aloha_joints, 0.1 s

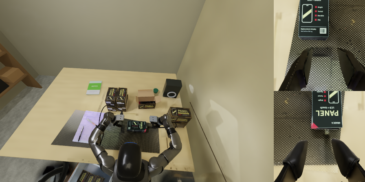R joints -82 -71 57 17 31 20 86, 312 -154 126, 0 57 -82, 100 -3 -1, 39. L joints -83 61 -55 16 -28 30 -82, 316 101 128, -3 -57 -82, -100 2 2, 40. Camera -72 -17 1042, 64 0 -77, 2 -100 2
[-1.452, 1.070, -0.966, 0.278, -0.492, 0.519, -1.433, 0.49, -1.437, -1.240, 0.987, 0.300, 0.541, 0.351, 1.493, 0.48]

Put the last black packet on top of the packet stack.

done
